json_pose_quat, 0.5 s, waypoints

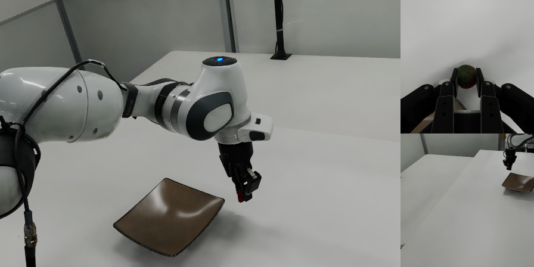R 651 -161 83, 1 -2 -100, -41 -91 1, 28. Camera 47 -607 739, 63 57 -53, 58 -80 -17
{"arm": {"position": [0.651, -0.161, 0.083], "rotation": [0.008, 0.977, -0.211, 0.009], "gripper": 0.028}}

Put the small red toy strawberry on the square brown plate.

{"arm": {"position": [0.604, -0.104, 0.128], "rotation": [0.000, 0.978, -0.209, -0.002], "gripper": 0.000}}
